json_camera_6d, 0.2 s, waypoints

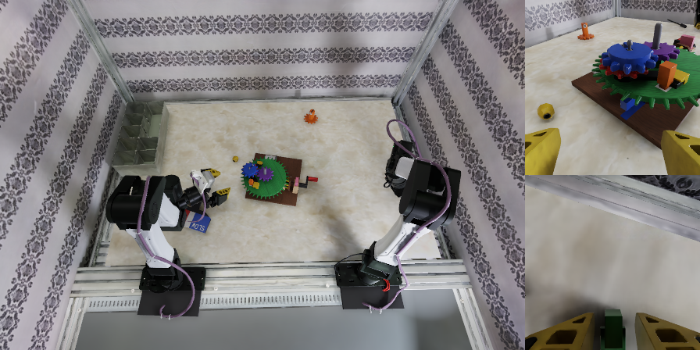R 506 46 1058, 48 31 82, 32 81 -49, 25. L -137 25 993, 82 -39 42, 55 74 -40, 65. Camera 957, -1 -50 -87
{"right": {"position": [0.506, 0.046, 1.058], "rotation": [0.818, -0.498, -0.288, 0.319, 0.809, -0.493], "gripper": 0.025}, "left": {"position": [-0.137, 0.025, 0.993], "rotation": [0.155, -0.556, -0.817, 0.550, 0.735, -0.396], "gripper": 0.065}}

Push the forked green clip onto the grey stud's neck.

{"right": {"position": [0.507, 0.043, 1.056], "rotation": [0.814, -0.499, -0.297, 0.321, 0.813, -0.485], "gripper": 0.024}, "left": {"position": [-0.136, 0.025, 0.993], "rotation": [0.155, -0.558, -0.815, 0.550, 0.735, -0.398], "gripper": 0.065}}
